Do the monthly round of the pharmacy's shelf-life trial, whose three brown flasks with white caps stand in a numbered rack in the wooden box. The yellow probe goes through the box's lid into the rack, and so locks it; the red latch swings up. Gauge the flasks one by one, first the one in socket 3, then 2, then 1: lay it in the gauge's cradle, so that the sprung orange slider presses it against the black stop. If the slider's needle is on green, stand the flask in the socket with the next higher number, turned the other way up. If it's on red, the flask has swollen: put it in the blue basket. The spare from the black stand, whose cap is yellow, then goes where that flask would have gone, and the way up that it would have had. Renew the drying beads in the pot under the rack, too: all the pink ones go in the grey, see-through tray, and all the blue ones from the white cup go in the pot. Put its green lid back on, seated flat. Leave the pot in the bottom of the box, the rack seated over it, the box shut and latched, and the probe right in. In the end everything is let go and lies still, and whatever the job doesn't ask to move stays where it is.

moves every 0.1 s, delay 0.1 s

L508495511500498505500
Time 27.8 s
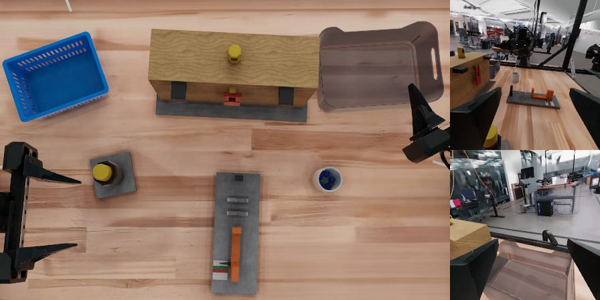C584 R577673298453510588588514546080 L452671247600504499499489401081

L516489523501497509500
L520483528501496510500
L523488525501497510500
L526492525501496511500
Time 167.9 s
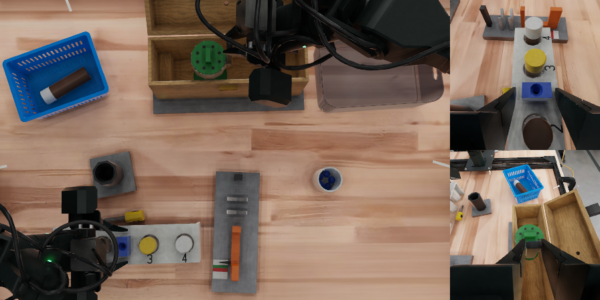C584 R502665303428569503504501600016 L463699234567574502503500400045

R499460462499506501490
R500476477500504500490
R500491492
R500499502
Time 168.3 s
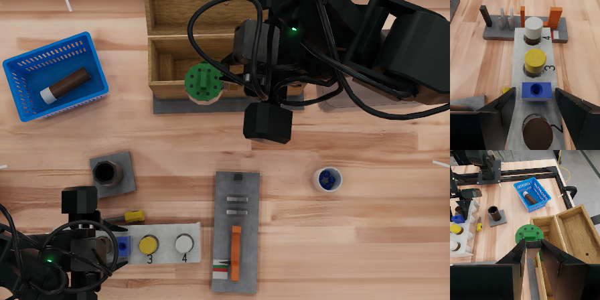C584 R502655294428569506510501600016 L463699234567574502503500400045

hold
hold
hold
hold
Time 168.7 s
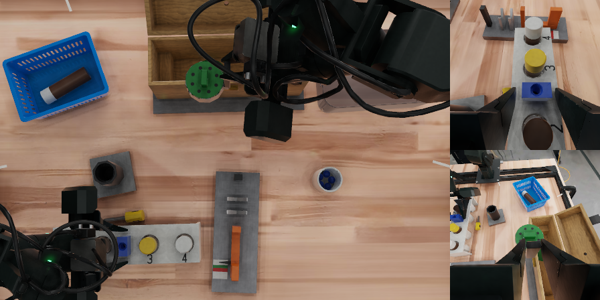C584 R502655294428569506510501600016 L463699234567574502503500400045

R498504495
R494519481500501500490
R491537464499503499490
R493549452499504500490
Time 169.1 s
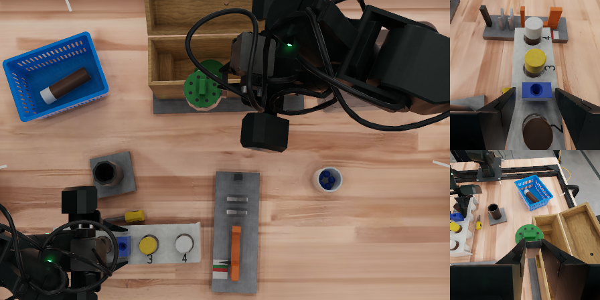C584 R500662286428569507510501599016 L463699234567574502503500400045

R498549449500504500490
R504543456500504501490
R506527472
R504512490
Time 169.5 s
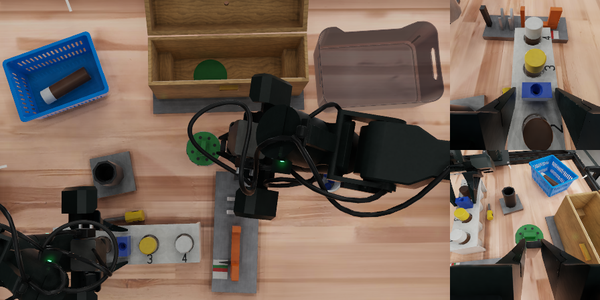C584 R501679269428569511516500599016 L463699234567574502503500400045

R501501498
hold
hold
hold
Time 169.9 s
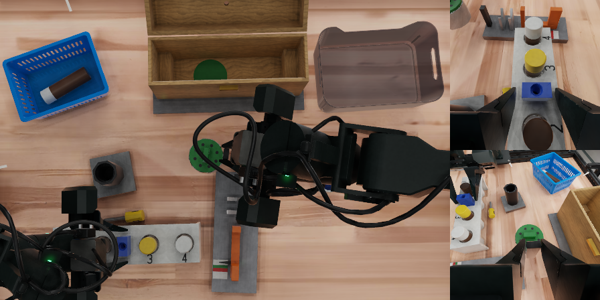C584 R501679269428569511516500599016 L463699234567574502503500400045

hold
hold
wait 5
L498481500
L495463500
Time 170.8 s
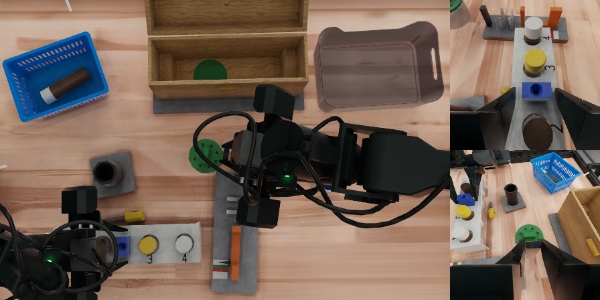C584 R501679269428569511516500599016 L463696234568573502503500400045

L506469511
L517486523500501499500
L523493529501502499500
L516495519
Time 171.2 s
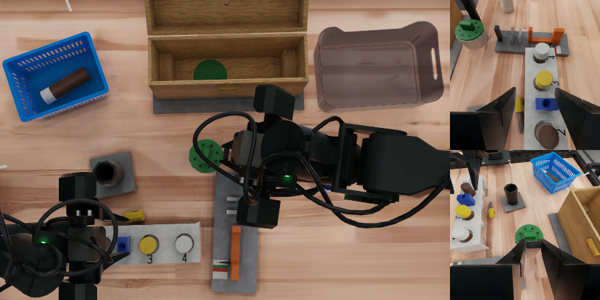C584 R501679269428569511516500599016 L467688241568573502502500400045

L516495519501502500500
L520494523500502499500
L524492528501503499500
L516495519
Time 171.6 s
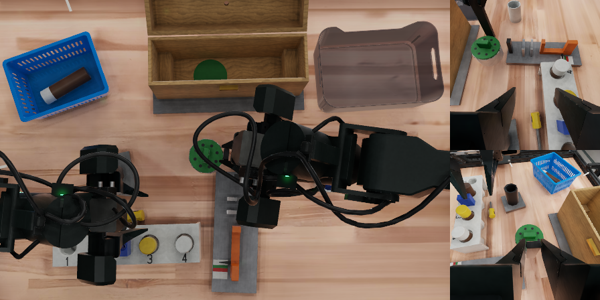C584 R501679269428569511516500599016 L475686250569573500500501400045

L516496519501502500490
L520495523500503500490
L523493526500503499494
L516495519
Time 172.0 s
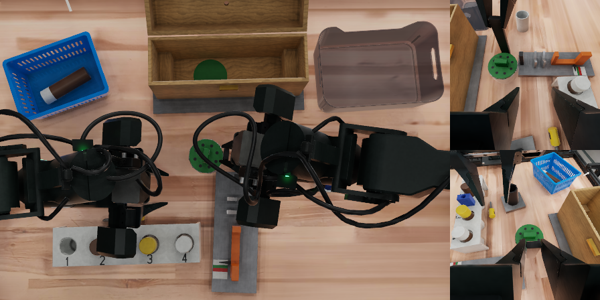C584 R501679269428569511516500599016 L483683259569572498496501400036

L512498515500502499500
L512498514500503499500
L512498514500503500500
L510499511
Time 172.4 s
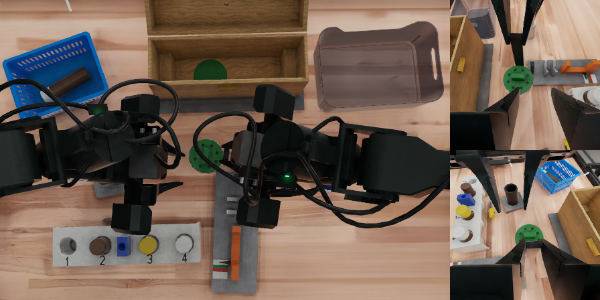C584 R501679269428569511516500599016 L487682265570571496493501400036

L507500509500502500500
L506499507
L505500506
L504500505
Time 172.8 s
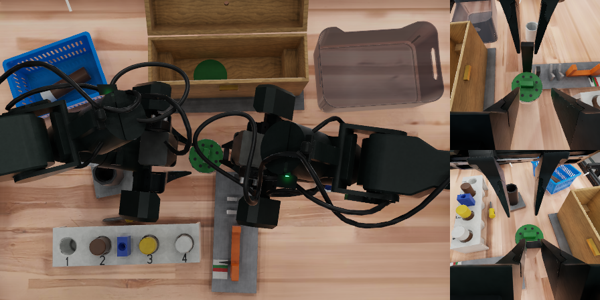C584 R501679269428569511516500599016 L490682268570571495492501400036

L504500504500501500500
L504500504
L504500503
L503500504
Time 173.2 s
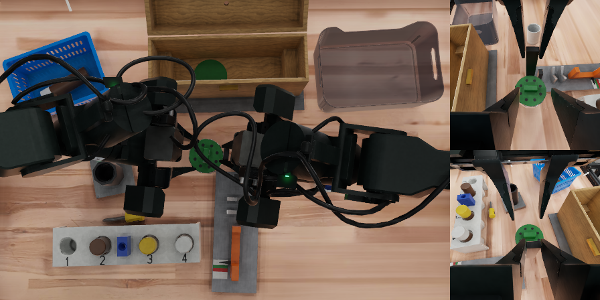C584 R501679269428569511516500599016 L492682269570571494491500400036

L501500502
hold
hold
hold
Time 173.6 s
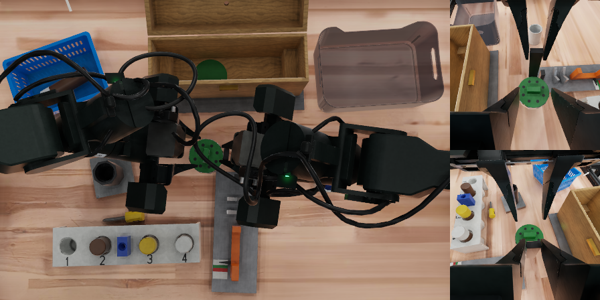C584 R501679269428569511516500599016 L492682270570571494491500400036

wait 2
L504508500500501499500
L506515499
L505516499
L504512499
L503509500
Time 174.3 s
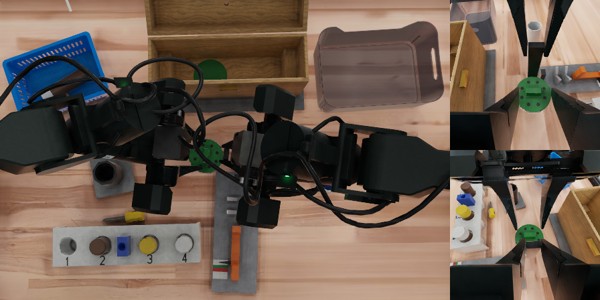C584 R501679269428569511516500599016 L494687269570571493489500401036

L503507500
L503506500
L502506500
L501506500
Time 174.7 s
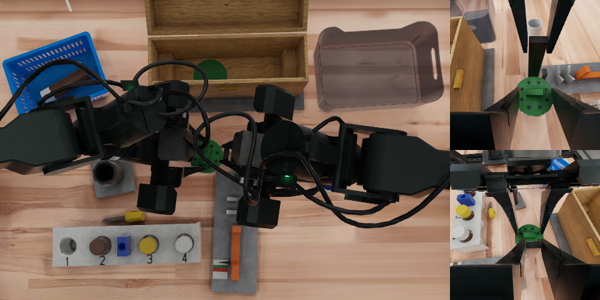C584 R501679269428569511516500599016 L495690269571571493489501401036

L501506500
L502506500
L501504500
L500503501500500501464
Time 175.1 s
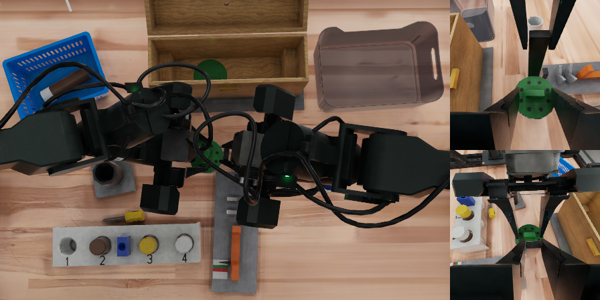C584 R501679269428569511516500599016 L496692269571571493489501401036

L500501500500501500464
L500500501500500500476
L500500501500500500479
L500499500500500500479
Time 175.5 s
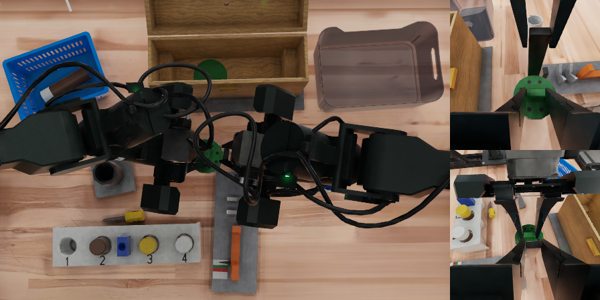C584 R501679269428569511516500599016 L496692269570571492489500401022

L500500500500500500479
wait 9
L499493500
L499486500
L492478501
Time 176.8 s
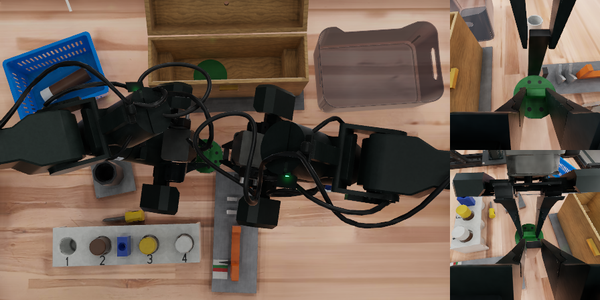C584 R501679269428569511516500599016 L495689269570571492489500401022

L485472502
L488481518503497501490
L495490532505494502490
L498496536506493502490
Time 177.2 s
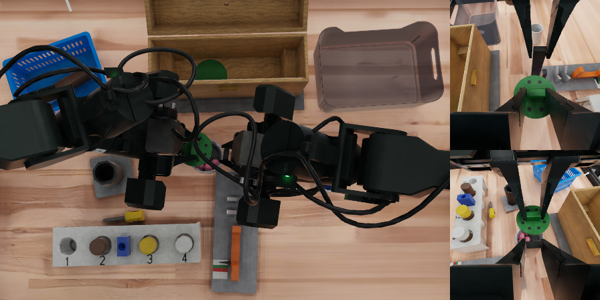C584 R501679269428569511516500599016 L491682275570572497493503400022

L498498524504494501490
L502500519502495501490
L506501518502494501490
L506500518502494501490
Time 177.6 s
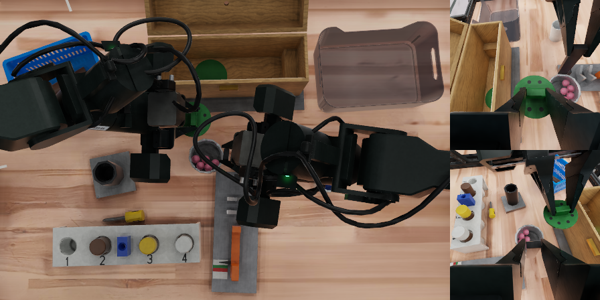C584 R501679269428569511516500599016 L492682284568573505500507400022

L505500514501495501490
L504499511500496500490
L503500509501497500490
L502500508501497500490
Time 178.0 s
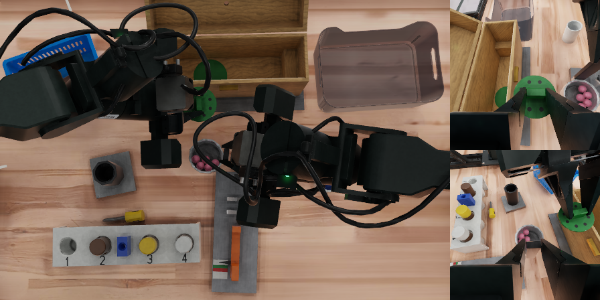C584 R501679269428569511516500599016 L493682288567573510506509401022

L502501507
L502500506501498500490
L502500505
L502500506500498500490
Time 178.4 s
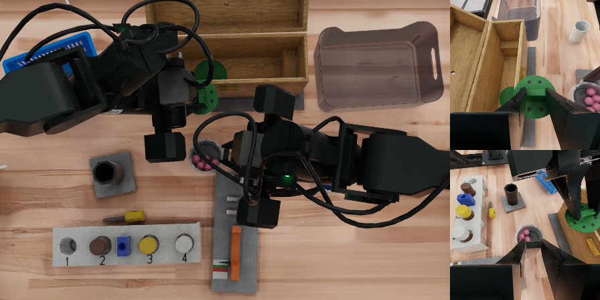C584 R501679269428569511516500599016 L494682291567574513508510401022

L502499505
L501499503
hold
hold
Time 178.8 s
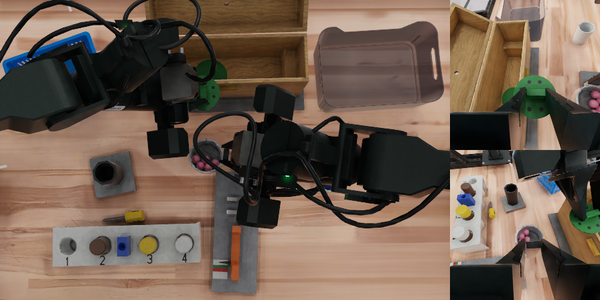C584 R501679269428569511516500599016 L494682292566574513509510401022

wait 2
R505499502499502500490
R511497504497505500490
R514496505497506500490
R514496505497507499490
R514497504498507499490
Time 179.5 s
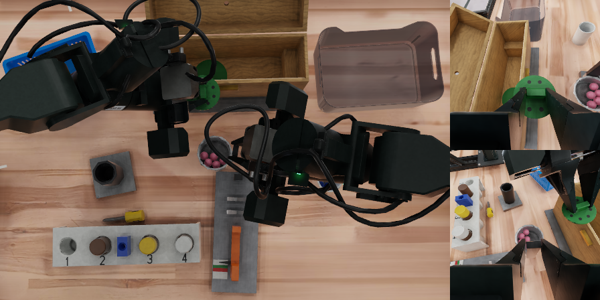C584 R506677270429569514522503597016 L494682292566573513509510401022

R514496504498507500490
R509498502498504500490
R509497503498504500490
R511497504498505500490
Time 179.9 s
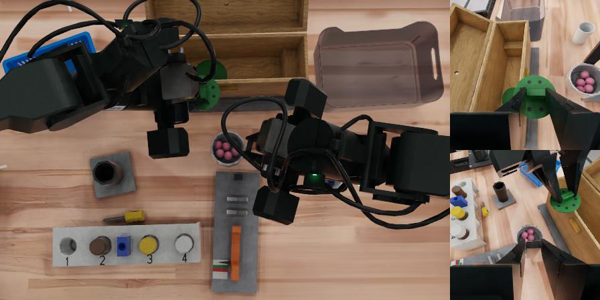C584 R510676272431570517530505595016 L494682292566574513509510401022

R513496505497507500490
R514497506497507500490
R514497505497507500490
R512497504498506500490
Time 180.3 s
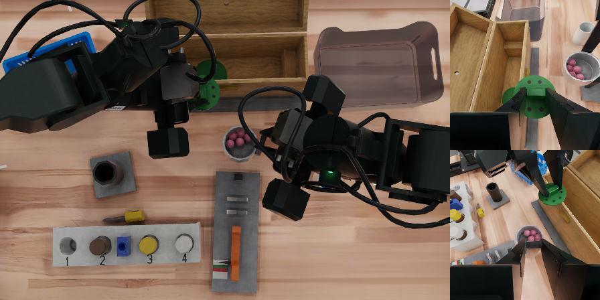C584 R516675274433571522539509592016 L494682292566574513509510401022

R512497505498506500490
R513498505497507499490
R514497506496508499490
R514496506497508500490
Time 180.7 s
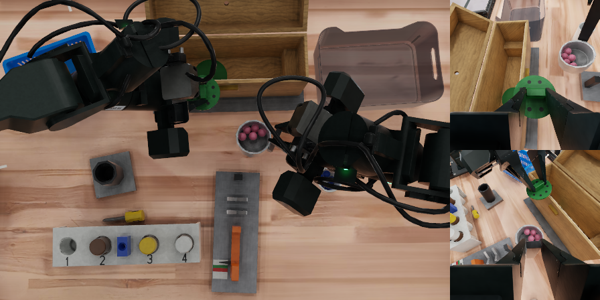C584 R521673276436572525547512587016 L494682292566574513509510401022

R514496506497508500490
R509498504498505500490
R509498505498505500490
R511498505497507500490
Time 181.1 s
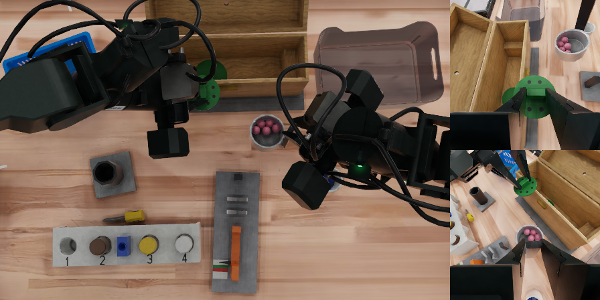C584 R525672278438573528554514583016 L494682292566574513509510401022

R513497506497508499490
R514498507497509499490
R512497506497507500490
R512497506497507500490
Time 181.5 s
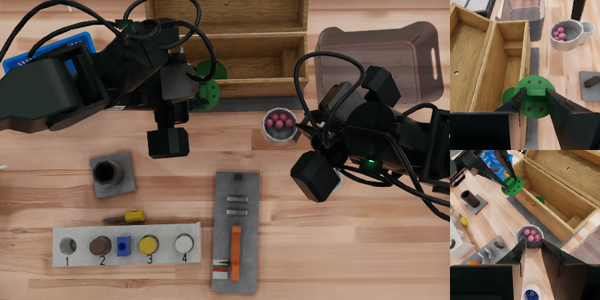C584 R530671280442575533564517575016 L494682292566574513509510401022

R512498507496509500490
R513497507496509500490
R513497507497509500490
R509498505498506500490
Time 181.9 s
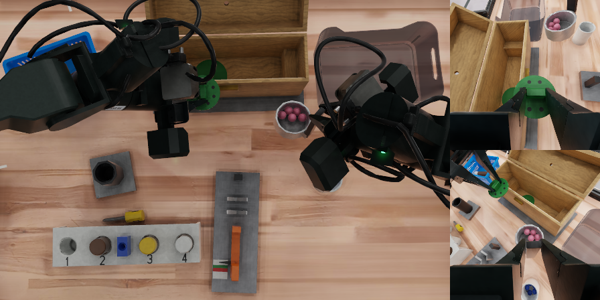C584 R535670283446577535572520566016 L494682292566574513509510401022

R508498506497507500490
R511498507496509500490
R513497507496510500490
R512498507496510500490
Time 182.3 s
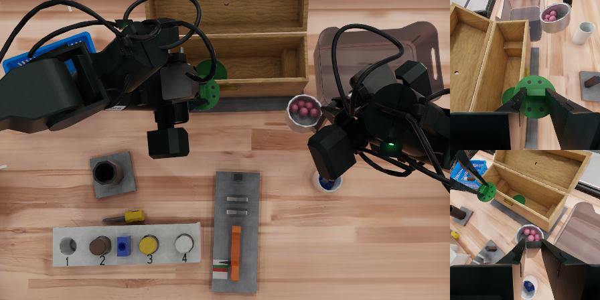C584 R539669285451578538579522557016 L494682292566574513509510401022

R511498508496510500490
R512499508495511500490
R513499508495511500490
R509499506497509500490
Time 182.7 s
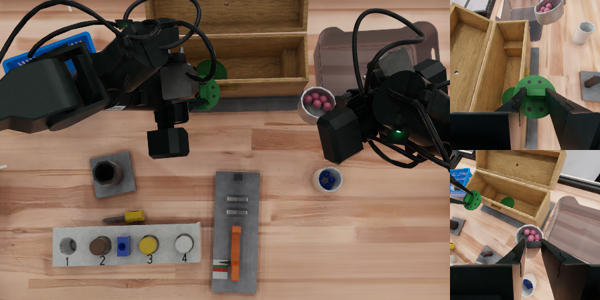C584 R544668289457581540587525543016 L494682292566574513509510401022

R509499507497509500490
R510499508495511500490
R512500510494513500490
R511500509494514500490
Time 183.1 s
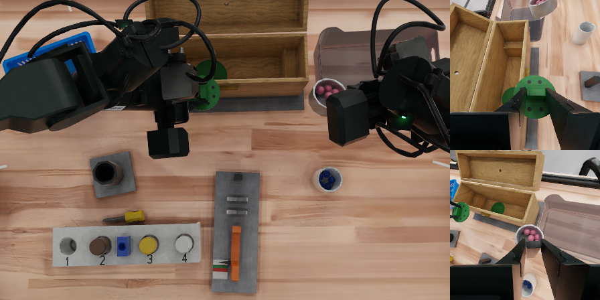C584 R548668292463583542592527528016 L494682292566574513509510401022

R511501509494514500490
R510502508495512500490
R510503509494513499490
R510503510493515499490
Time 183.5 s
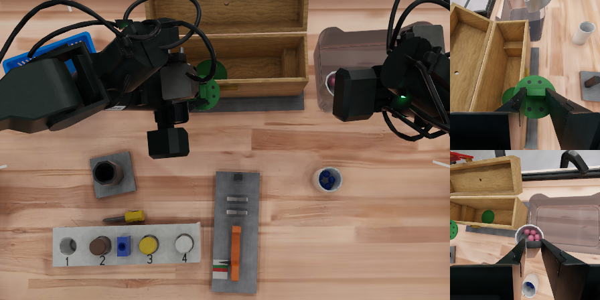C584 R552668295471586541596527509016 L494682292566574513509510401022

R508502508495512500490
R507503507495513500490
R508505508493516500490
R507504507495512500490
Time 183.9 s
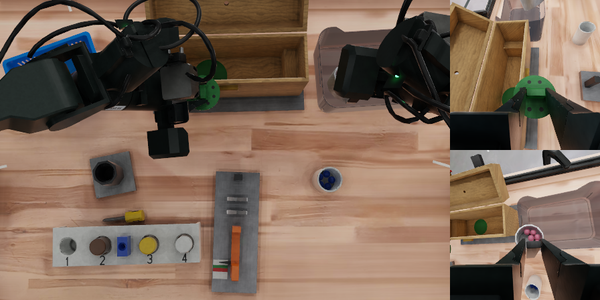C584 R556669299480590539595527487016 L494682292566574513509510401022

R506505507494512499490
R506506507493515499490
R507508509491519499490
R507510508491519500490
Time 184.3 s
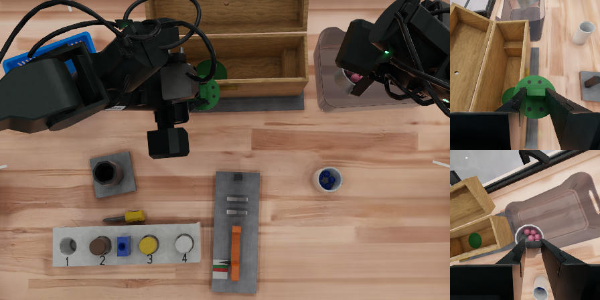C584 R558672302489593534591523465016 L494682292566574513509510401022

R506510507492519500490
R505511506492519499490
R503511506491518499490
R502512505492517500490
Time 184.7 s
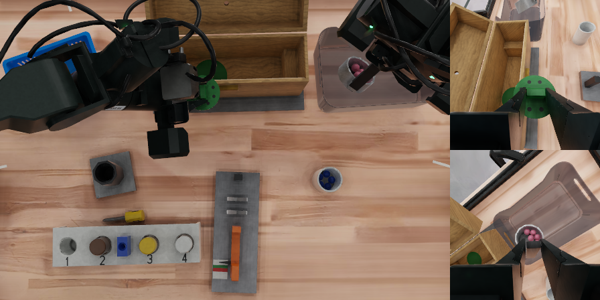C584 R560676304498597525578517440016 L494682292566574513509510401022

R502509503495512500490
R501508502495510499490
R501508502495510499490
R501509502495511499490
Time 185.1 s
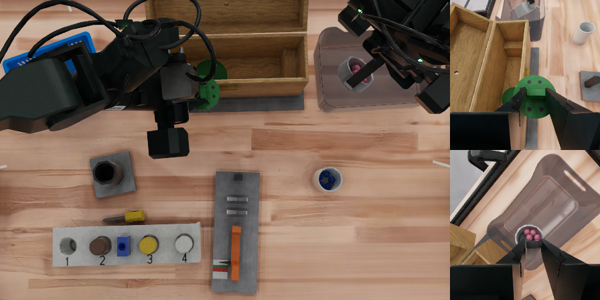C584 R561679305503598518568511428016 L494682292566574513509510401022

R501507501496508500490
R500506500496507500490
R500506500497507500490
R500507501497507499490
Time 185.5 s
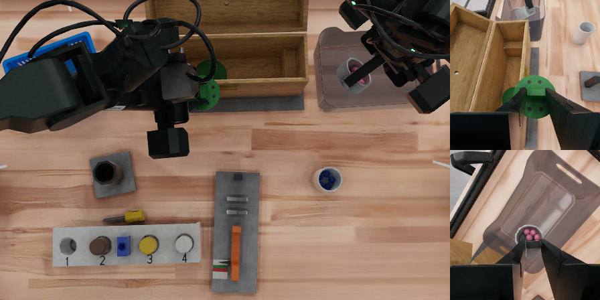C584 R561682306505599513559507420016 L494682292566574513509510401022

R500506501497507499490
R499505500497506500490
R500505500498505500490
R500504500498503500490
